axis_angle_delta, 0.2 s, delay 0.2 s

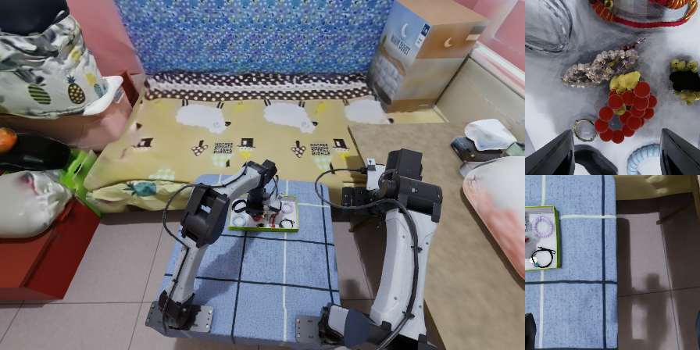R 273 -277 328, 49 -1 -87, 0 -100 1, 98. L 389 31 49, 1 1 -100, -100 3 -1, 55. Camera -93 -17 869, 63 3 -78, 8 -100 2

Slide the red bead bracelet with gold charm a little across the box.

right position: 0.0 0.0 0.0; rotation: -0.19 -0.98 0.01 0.1
left position: -0.6 0.3 -1.0; rotation: 0.10 0.37 -0.92 3.1; gripper: 5.4
